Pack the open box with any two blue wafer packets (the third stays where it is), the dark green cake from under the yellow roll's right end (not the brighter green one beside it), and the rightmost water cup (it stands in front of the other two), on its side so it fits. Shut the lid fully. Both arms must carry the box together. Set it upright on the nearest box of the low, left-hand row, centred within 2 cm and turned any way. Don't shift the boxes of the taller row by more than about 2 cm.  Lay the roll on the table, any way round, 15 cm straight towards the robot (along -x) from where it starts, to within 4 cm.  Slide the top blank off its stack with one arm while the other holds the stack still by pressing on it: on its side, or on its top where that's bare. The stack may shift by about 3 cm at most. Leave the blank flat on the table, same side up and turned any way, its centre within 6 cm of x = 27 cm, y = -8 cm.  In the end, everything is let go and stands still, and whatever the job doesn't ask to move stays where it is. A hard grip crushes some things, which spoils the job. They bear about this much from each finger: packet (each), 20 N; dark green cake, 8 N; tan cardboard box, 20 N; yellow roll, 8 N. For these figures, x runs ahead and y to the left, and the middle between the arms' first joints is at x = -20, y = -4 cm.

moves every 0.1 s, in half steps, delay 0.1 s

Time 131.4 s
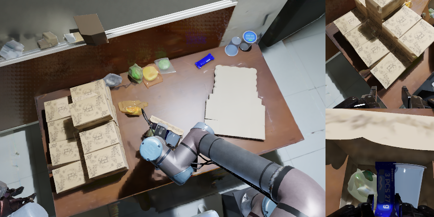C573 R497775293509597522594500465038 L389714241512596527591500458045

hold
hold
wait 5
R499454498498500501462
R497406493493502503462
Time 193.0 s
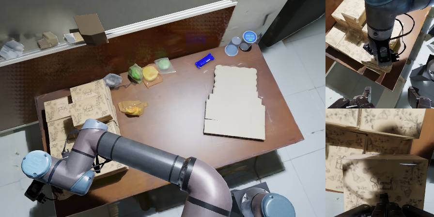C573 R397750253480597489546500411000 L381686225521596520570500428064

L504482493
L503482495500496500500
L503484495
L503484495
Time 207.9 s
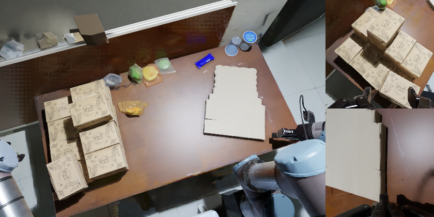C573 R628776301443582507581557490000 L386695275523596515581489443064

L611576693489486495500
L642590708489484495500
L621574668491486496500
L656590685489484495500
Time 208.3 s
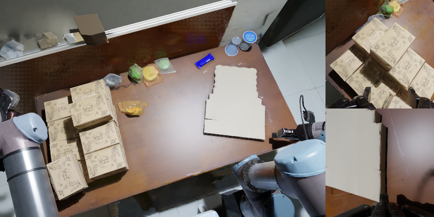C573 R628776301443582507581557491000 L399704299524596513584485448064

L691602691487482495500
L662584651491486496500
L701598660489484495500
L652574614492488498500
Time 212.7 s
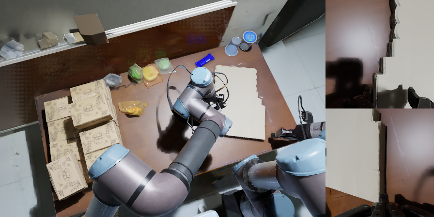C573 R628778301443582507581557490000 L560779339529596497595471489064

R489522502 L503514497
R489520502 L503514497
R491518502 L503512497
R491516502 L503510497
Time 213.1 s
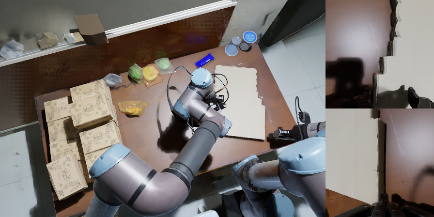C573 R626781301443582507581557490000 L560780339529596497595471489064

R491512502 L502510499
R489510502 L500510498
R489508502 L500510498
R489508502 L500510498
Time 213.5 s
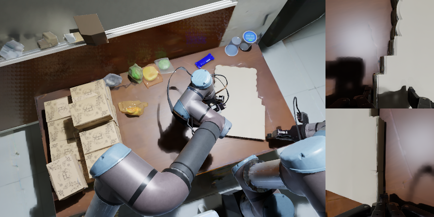C573 R625782302443582507581557490000 L560782339529596497595471489064

R491506502 L500508498
R491506502 L500508500
R491506502 L500508500
R491506502 L500506500
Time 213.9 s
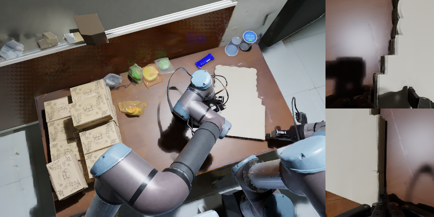C573 R624783302443582507581557490000 L560783338529596497595471489064

R491506502 L502506500
R491506502 L502506500
R491506502 L502506500
R491504502 L500508500
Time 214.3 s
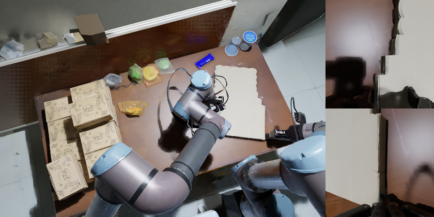C573 R624784302443582507581557490000 L560783338529596497595471489064

R492504500 L500508500
R492504500 L500508500
R492504500 L500506500
R494504501 L500504500
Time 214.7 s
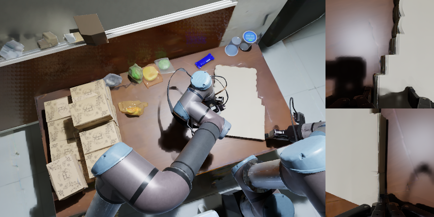C573 R623784302443582507582557490000 L560784338529596497595471489064

R494502501
R496502501
hold
hold
L500502500
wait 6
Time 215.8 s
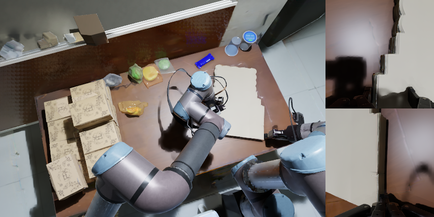C573 R622785302443582507581557490000 L560785338529596497595471489064

hold
hold
hold
L500502500
L500504500
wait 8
L494502499
L488502499
L482502500
L475502500
L471502501
L469502503
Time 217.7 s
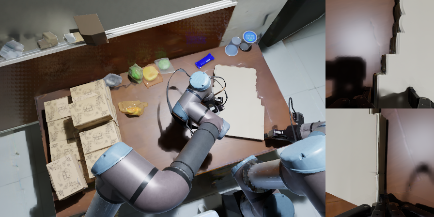C573 R622785302443582507581557490000 L560785338530595497595470489064

L475502502
L475502502
L475502502
L477502503
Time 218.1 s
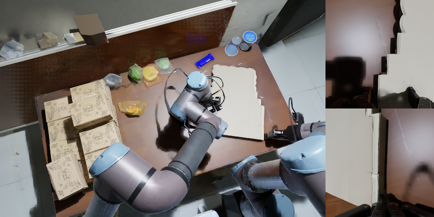C573 R622785302443582507581557490000 L557785339530595497595470489064

L477502503
L477502503
L479502501
L479502501
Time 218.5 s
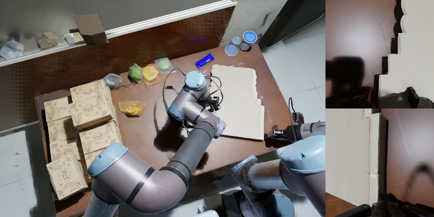C573 R622785302443582507581557490000 L555785339530595497595470489064

L481502502
L481502502
L483502502
L484502500
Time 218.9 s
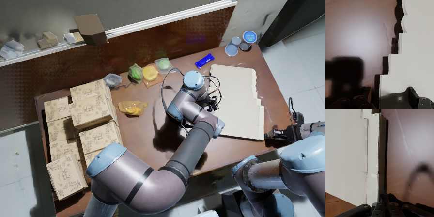C573 R622785302443582507581557490000 L554785339530595497595470489064

L484502500
L485502501
L485502501
L485502501
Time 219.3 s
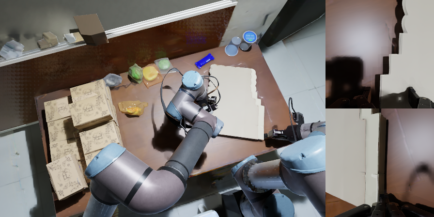C573 R622785302443582507581557490000 L553785339530595497595470489064

L485502501
L484502500
L484502500
L484502500
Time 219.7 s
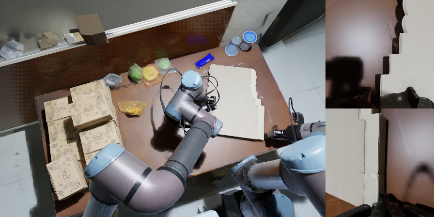C573 R622785302443582507581557490000 L552785339530595497595470489064

L485502501
L487502501
L490502500
L492502500
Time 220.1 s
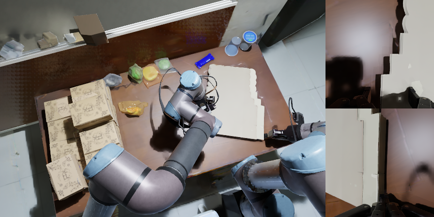C573 R622785302443582507581557490000 L551785340530595497595470489064

L492502500
L494502501
L494502501
L494502501
L494502501
R498482500 L492468500
R494462499 L492436500
R492444498 L496404499500500502460
R494432501500502500500 L506376501500500500460
R496444501 L506396501500500500460
R498460501 L506424501
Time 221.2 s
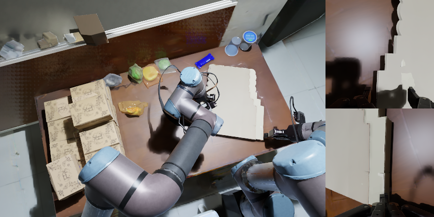C573 R621780302443582507581558490000 L550777339529596496595471489058

R500476502 L504454501500500500460
R502486500 L504474501500500498461
R504492501 L502484500500500498475
R504498501 L502488500500500498476
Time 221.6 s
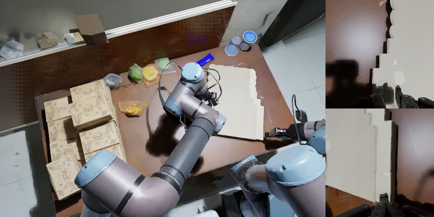C573 R620776302442582507581558490000 L550771339529596496595471489020

R504502501 L502490500500500500484
R502504500 L500494500
R502504500
R502504500
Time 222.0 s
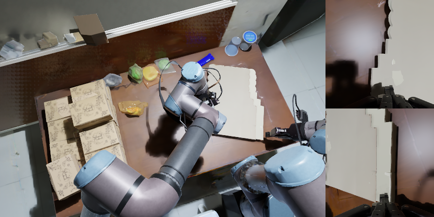C573 R621775302443582507581558490000 L551769339529596496595471489000

R500504500
hold
hold
hold
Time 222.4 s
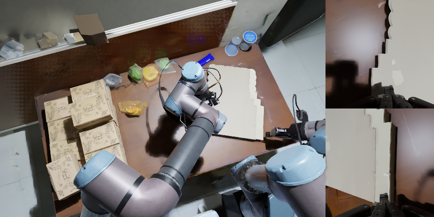C573 R621775302443582507581558490000 L550769339529596496595471489000

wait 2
L502502500
L503502503500496500500
L505504503498490500500
L509504506498484500500
L515504508496476499500
L518504510494468501500
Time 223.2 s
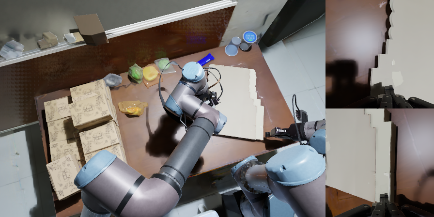C573 R621776302443582507581558490000 L551769340529596497595471492000

L524504512492460500500
L527506515490454500500
L531506516488448499500
L535506516488442499500
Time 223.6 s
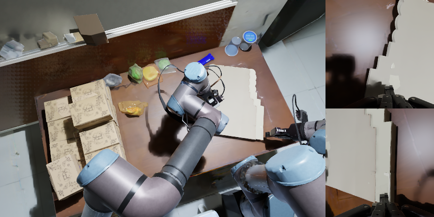C573 R621775302443582507581558490000 L554770341529596498595471508000

L537506517486436497500
L541508518484432496500
L542508520484428496500
L544508521482426496500
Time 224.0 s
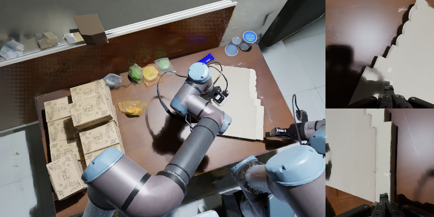C573 R621775302443582507581558490000 L558771343530595500590471534000

L546508521482422496500
L549508520481420495500
L549510520481418493500
L551510520479418493500
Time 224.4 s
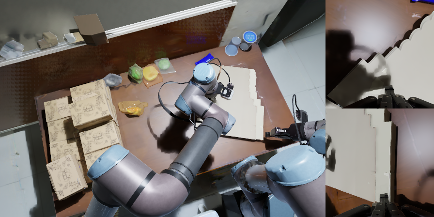C573 R621775302443582507581558490000 L563771345531595503574474562000

L551510520480418491500
L551510520480418491500
L551508518480418491500
L549508518480420491500
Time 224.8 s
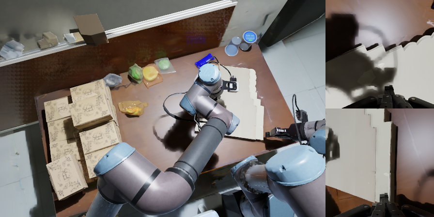C573 R621775302443582507581558490000 L569773347533594506547478585000

L547508517480422489500
L548508515480424489500
L546508515482428490500
L544508514482430490500
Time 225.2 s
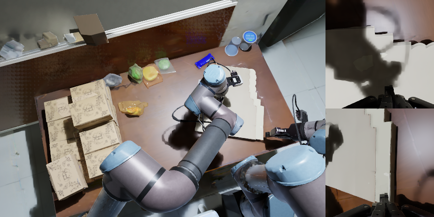C573 R621775302443582507581558490000 L575774349534594509516485598000

L540508514482434490500
L537508511484440490500
L535506510484444490500
L531506509486450490500
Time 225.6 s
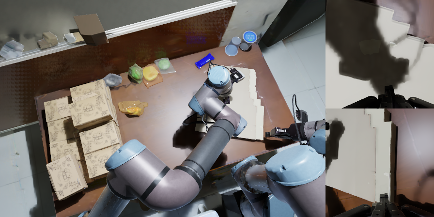C573 R621775302443582507581558490000 L580775351535593512488492599000

L527504508488458491500
L523504507489464493500
L517504506493472494500
L513502505495480497500
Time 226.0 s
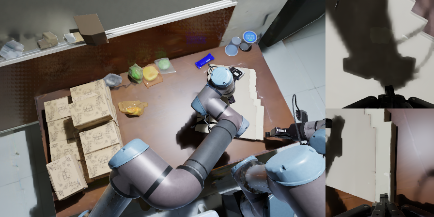C573 R621775302443582507581558490000 L583775352536592514469498595000

L508502502497488497500
L506502501499492498500
hold
hold
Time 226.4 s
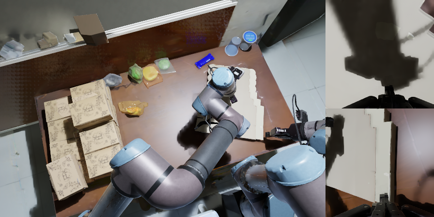C573 R621775302443582507581558490000 L585775352536592514463500593000

hold
hold
hold
hold
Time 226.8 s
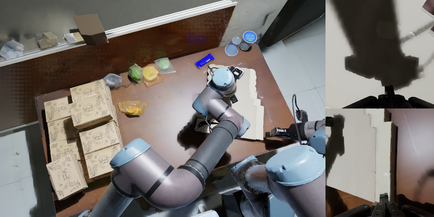C573 R621775302443582507581558490000 L585775352537592515462500593000

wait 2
R498502500 L510500502
R496504499 L522500503
R494506501 L534500506
R492508500 L544500506
R490508500 L548502507
R490508500 L550502508
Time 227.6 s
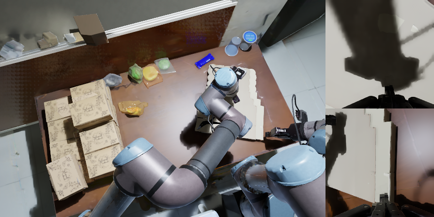C573 R621776302443582507581557490000 L588776353536592515462500593000

R490508500 L550502508
R490508500 L550502506
R488508499 L550502506
R488508499 L550502506
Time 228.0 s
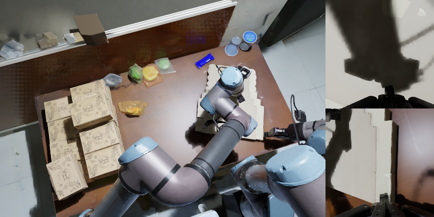C573 R620777302443582507581557490000 L594776353536592515462500593000

R487510501 L550502506
R487510501 L550502508
R489510502 L550502508
R490508500 L550502508
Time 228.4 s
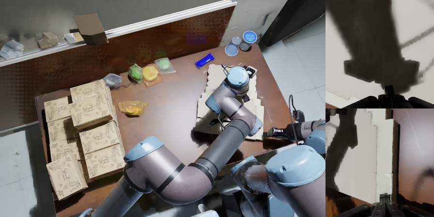C573 R618778302443582507581557490000 L600777354536592515462500593000

R492506500 L538500505
R492506500 L536502504
R494506499 L534502504
R494506499 L534504504
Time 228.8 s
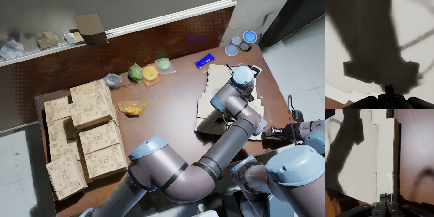C573 R618778303443582507581557490000 L605777355536592515462500593000

R494506499 L534504506
R496506499 L534504506
R496506499 L530504505
R496504499 L528502504
